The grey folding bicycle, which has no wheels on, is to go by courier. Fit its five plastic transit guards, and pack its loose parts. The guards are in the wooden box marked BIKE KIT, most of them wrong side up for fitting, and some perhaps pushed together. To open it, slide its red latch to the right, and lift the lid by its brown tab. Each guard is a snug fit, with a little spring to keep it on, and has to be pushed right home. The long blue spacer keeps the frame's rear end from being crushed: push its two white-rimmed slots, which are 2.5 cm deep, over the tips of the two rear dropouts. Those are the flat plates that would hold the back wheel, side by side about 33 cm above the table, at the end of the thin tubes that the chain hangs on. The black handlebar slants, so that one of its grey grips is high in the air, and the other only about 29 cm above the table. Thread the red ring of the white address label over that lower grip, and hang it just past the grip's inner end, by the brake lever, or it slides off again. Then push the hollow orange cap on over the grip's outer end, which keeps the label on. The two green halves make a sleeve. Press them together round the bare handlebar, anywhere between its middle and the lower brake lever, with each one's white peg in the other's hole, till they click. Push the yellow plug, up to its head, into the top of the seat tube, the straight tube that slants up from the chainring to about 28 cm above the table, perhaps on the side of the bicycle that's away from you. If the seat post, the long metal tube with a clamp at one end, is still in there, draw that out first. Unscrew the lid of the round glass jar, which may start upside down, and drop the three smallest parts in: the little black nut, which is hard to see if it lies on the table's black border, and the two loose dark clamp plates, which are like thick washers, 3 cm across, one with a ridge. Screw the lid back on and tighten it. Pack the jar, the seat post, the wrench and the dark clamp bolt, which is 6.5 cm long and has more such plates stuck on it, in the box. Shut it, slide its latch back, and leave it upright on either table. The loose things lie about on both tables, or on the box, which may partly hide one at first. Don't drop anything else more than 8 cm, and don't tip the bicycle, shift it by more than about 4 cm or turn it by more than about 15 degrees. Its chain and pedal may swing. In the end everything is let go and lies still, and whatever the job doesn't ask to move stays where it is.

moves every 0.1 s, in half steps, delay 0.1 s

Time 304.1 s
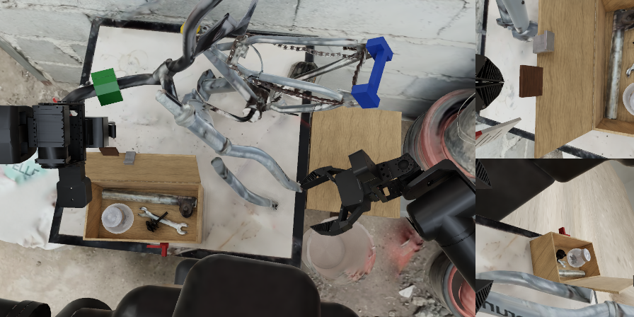C577 R530719270416547473489534594095e619680210 L428699313501594535400500504000e368642241

L501508492
L501516482
L502520476
L502522474
L502514472498502502500
L500506470
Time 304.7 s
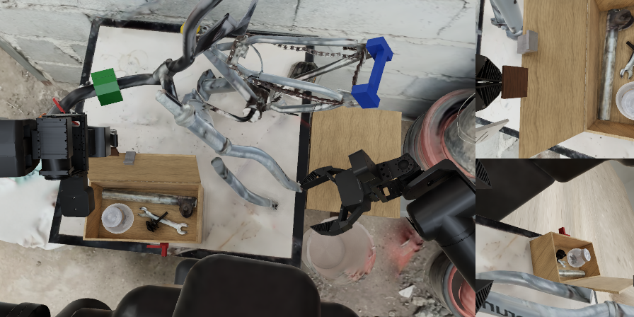C577 R530719270416547473489534594095e619680210 L429702308501594535400500504000e367644238

L500500470496500500500
L500498470
L500496472496500500500
L500494472
L500494472498500500500
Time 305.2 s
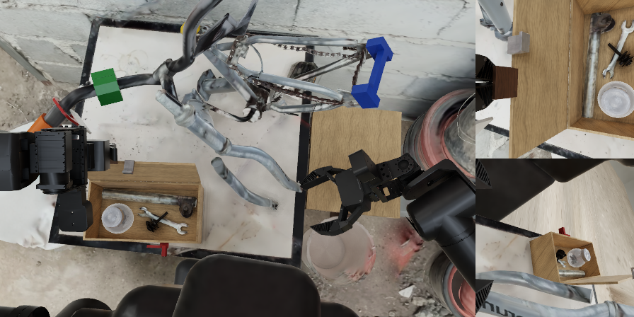C577 R530719270416547473489534594095e619680210 L429702300501595532400500503000e366645234

L500494472498500500500
L500496472498502500500
L500498472496502500500
L498500472
L498500472498500502500
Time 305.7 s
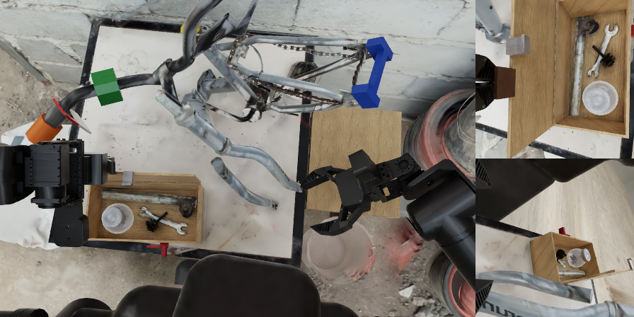C577 R530719270416547473489534594095e619680210 L428701293501596529400500504000e365647229

L500500470496500502500
L500500470
L500502472498500500500
L500504472496500500500
L500504470
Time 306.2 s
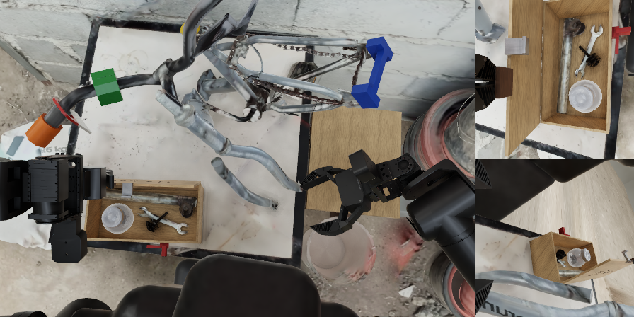C577 R530719270416547473489534594095e619680210 L428702286501597526400500503000e364648224

L498504470496500500500
L500506470
L500508470496502500500
L498508470494502502500
L498508470
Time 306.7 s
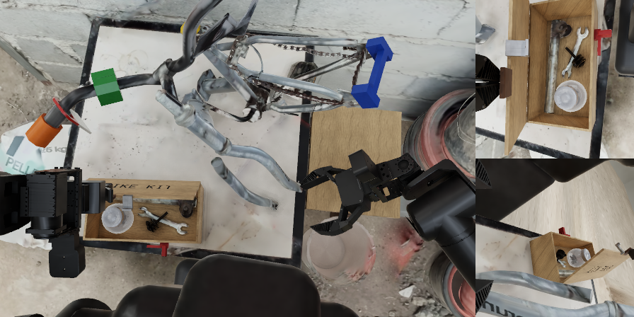C577 R530719270416547473489534594095e619680210 L428703279501597523400500504000e364650219

L500510470496500500500
L500512470494500500500
L500514470
L500514470496500500500
L498516470494500500500e500492478
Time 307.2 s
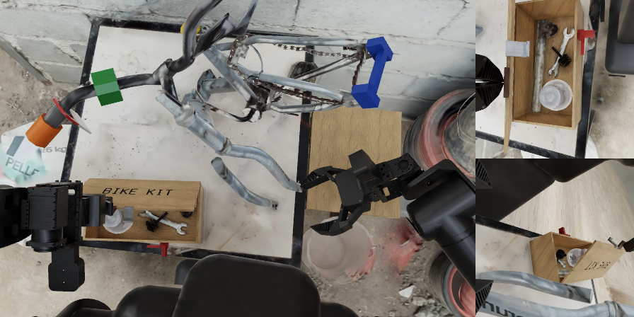C577 R530719270416547473489534594095e619680210 L428705272501598520400500503000e365651214

L498516472e500488480
L498516474496500502500
L498516474
L498518474496500500500
L500520472494502500500
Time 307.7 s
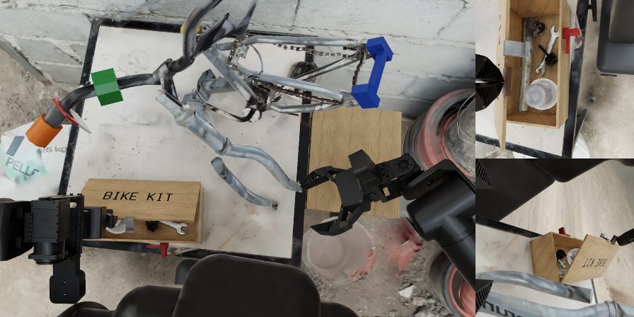C577 R530719270416547473489534594095e619680210 L427709266500599517400500503000e365651209

L500520474494502500500
L500520474
L500520476496500500500
L500522476494500500500e501492488
L502524476494500500500
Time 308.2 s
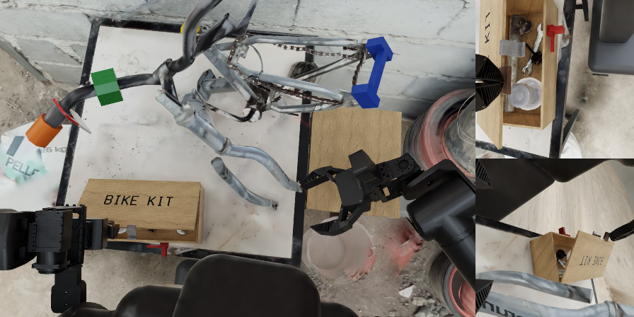C577 R530719270416547473489534594095e619680210 L427714261501599513400500504000e366651205

L500522478
L502522478496500500500
L502524478494500500500
L502526478494500500500
L502526480
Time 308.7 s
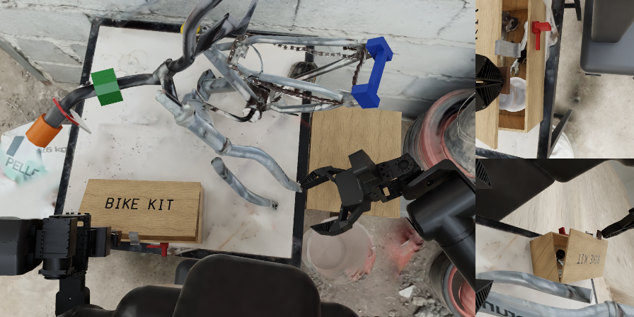C577 R530719270416547473489534594095e619680210 L426720256500599510400500503000e366650202

L501526482494500500500
L501524482494500500500
L499526484
L501528484496500500500
L501528484494500500500
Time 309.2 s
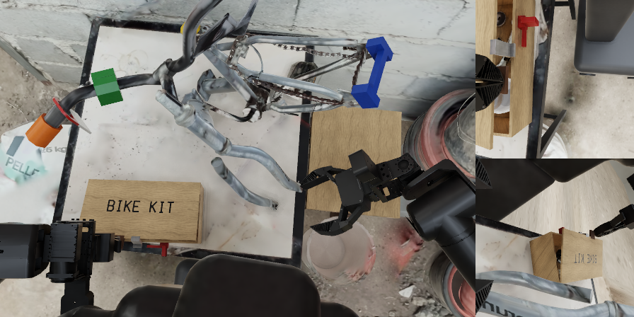C577 R530719270416547473489534594095e619680210 L426727253500600507400500503000e366651201

L501526486494500500500
L501528488
L501528490496500500500
L501516492
L500516494496502502500
